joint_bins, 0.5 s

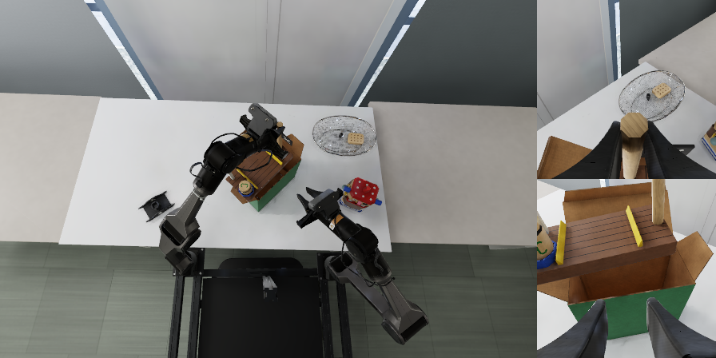R joints 37 47 -59 7 46 -5, 205 -127 373, 68 56 -48, 63 -77 -1, 29. L joints -43 105 -136 -3 64 -1, 372 -35 476, 65 -60 -47, -68 -74 0, 17. Camera 0 0 1108, 32 -2 -95, 3 -100 3

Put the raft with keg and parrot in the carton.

128 128 128 128 128 128 78 128 142 118 127 125 129 0
